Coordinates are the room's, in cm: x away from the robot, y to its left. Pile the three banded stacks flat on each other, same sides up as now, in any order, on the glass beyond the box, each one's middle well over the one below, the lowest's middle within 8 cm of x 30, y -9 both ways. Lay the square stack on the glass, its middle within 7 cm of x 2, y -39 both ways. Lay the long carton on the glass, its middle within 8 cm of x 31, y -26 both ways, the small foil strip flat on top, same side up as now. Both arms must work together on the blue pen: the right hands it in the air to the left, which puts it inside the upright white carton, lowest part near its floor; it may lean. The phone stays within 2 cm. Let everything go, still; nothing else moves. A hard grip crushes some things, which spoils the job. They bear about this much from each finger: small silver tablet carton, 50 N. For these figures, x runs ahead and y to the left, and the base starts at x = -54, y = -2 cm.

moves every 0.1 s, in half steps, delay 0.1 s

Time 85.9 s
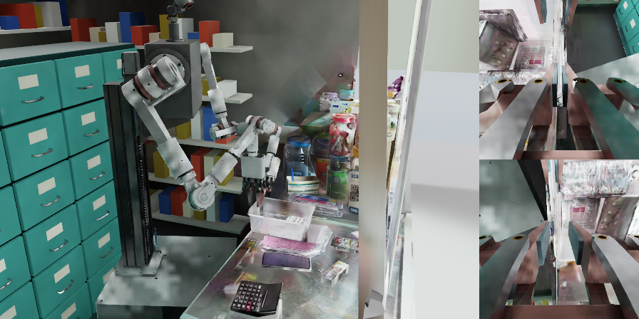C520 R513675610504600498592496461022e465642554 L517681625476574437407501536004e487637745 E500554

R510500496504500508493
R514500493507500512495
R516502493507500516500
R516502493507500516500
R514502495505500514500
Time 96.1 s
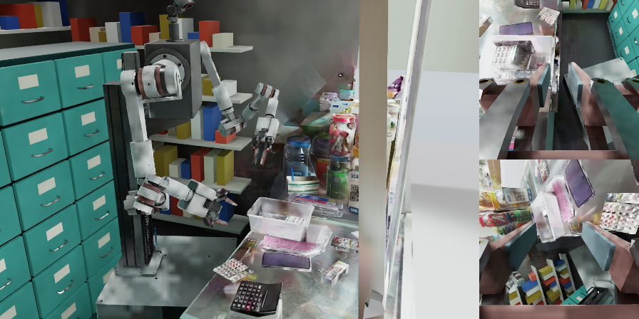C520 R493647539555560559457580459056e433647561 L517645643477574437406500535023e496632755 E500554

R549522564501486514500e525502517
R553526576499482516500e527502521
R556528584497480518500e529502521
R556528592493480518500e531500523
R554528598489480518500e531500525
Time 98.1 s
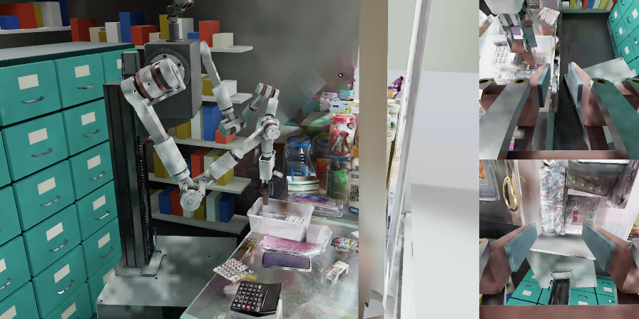C520 R526672614505599516471517406056e458646579 L517645643477574437406500535023e496632755 E500554

R502500506e500500502
hold
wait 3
R498512500
R496524500
R494528500
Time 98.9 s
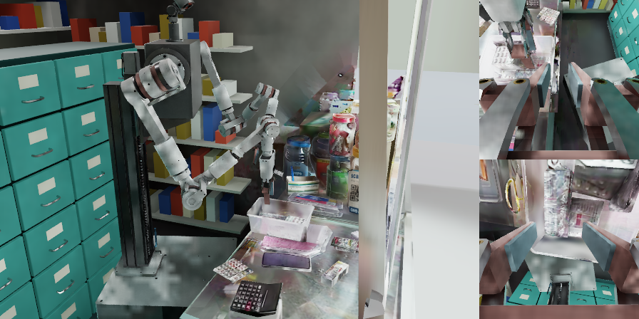C520 R527673616507599515472516405056e458646580 L517645643477574437406500535023e496632755 E500554

R494528498500498502500
R496520498
R498520500
R498526500
R498530500
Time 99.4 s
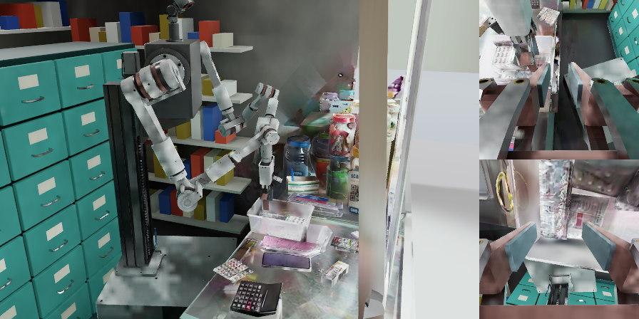C520 R526679616506599515472516405056e454647579 L517645643477574437406500535023e496632755 E500554

R498530500
R498528500
R498516500
R498518500
R500524500
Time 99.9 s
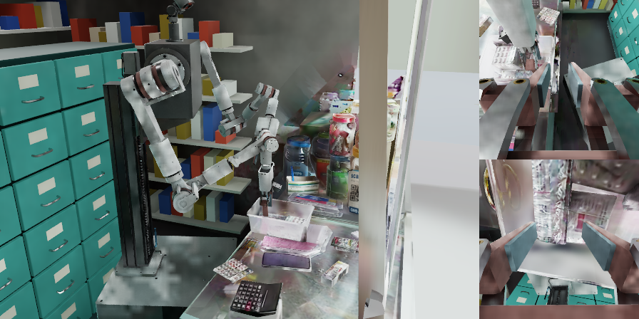C520 R526685616506599515472516405056e450648578 L517645643477574437406500535023e496632755 E500554

R498528498
R498530500
R498528500
R498522500
R498518498
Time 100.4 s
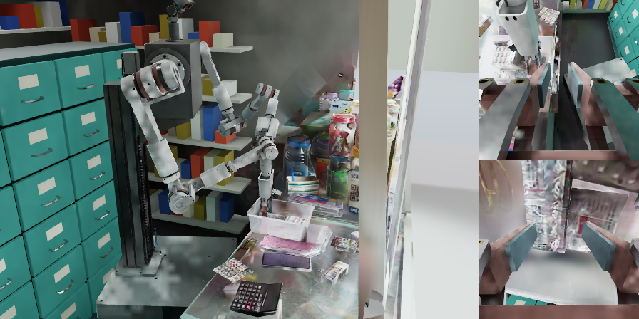C520 R526692616506599515472516405056e447648577 L517645643477574437406500535023e496632755 E500554

R498512498500498500500
R500508498
R500502494500496500495
R500496492498492500495
R499496488496492498492
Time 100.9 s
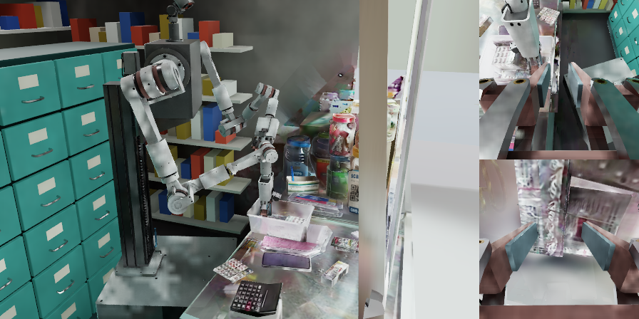C520 R526694616505599515475516405055e446648576 L517645643477574437406500535023e496632755 E500554

R499496488498492498493
R499496488498490500492
R499496488498490500492
R500496490500494498492
R500498492500496498494
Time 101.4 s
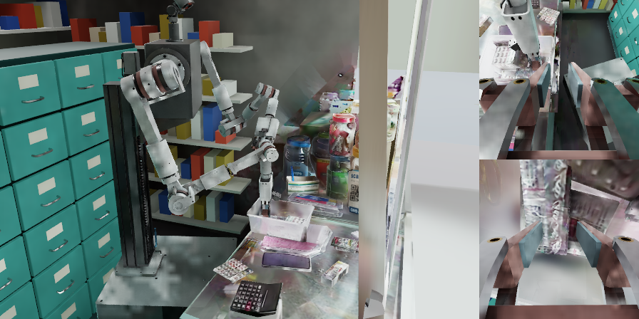C520 R525693613505599514483514403042e447648573 L517645643477574437406500535023e496632755 E500554

R500494496
R500490500502500500500
R500494506502502500513
R500498508502502500513
R500500510502502500509
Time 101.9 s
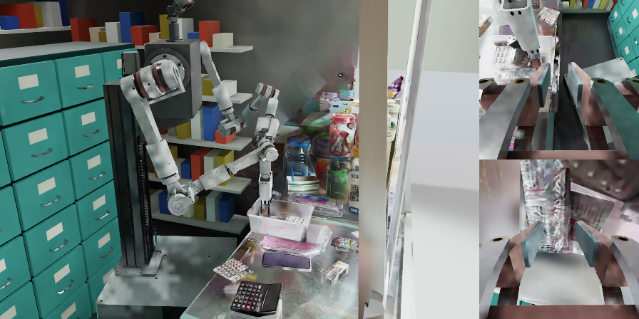C520 R525692612505599514484515402041e447648572 L517645643477574437406500535023e496632755 E500554

R500500508
R500500508
R500500506
R500500506
R500500506
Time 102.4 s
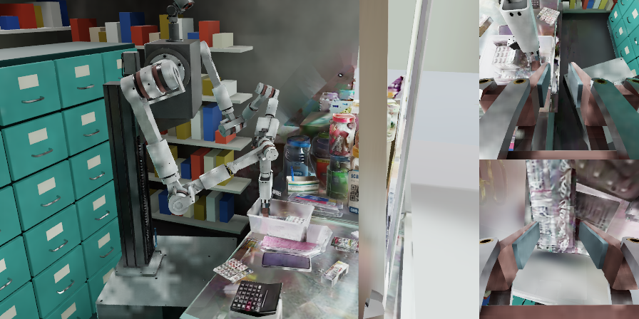C520 R525692614505599515483515403050e447648574 L517645643477574437406500535023e496632755 E500554

R500500506
hold
R500500502500502500510
R500502504500502500510
R500502506500502500507
